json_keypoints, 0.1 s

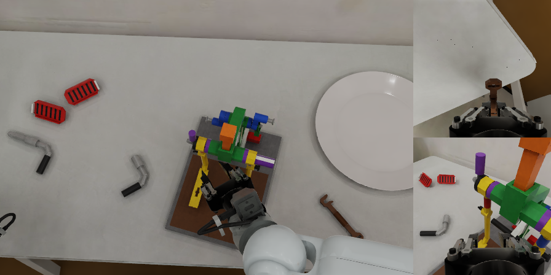R 477 16 145, 69 37 -63, 54 -83 10, 39. L 379 593 55, 41 58 -71, -81 58 1, 12. Camera 113 -1 1092, 42 3 -91, 8 -100 0
{"right": {"points": [394.6, -28.4, 220.2, 460.9, 40.9, 142.3, 493.0, -8.5, 148.1]}, "left": {"points": [330.0, 524.2, 140.6, 365.6, 602.8, 55.6, 391.8, 583.9, 55.2]}}

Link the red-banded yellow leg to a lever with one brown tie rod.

{"right": {"points": [394.4, -28.3, 220.1, 460.4, 41.5, 142.0, 493.0, -8.9, 148.0]}, "left": {"points": [330.6, 525.1, 142.4, 371.4, 600.5, 57.8, 387.6, 588.8, 57.6]}}
